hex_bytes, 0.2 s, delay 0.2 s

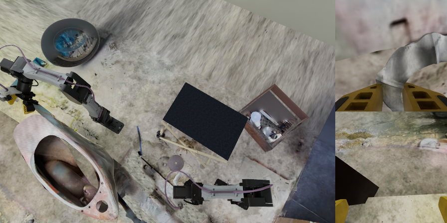R -692 957 385, -40 56 -72, -86 5 51, 94. L 112 1234 27, -8 99 9, -62 -12 78, 19. Camera 1259, 0 93 35, 100 0 0

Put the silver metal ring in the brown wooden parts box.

8008008008008008000007A47005F8708945781F2C
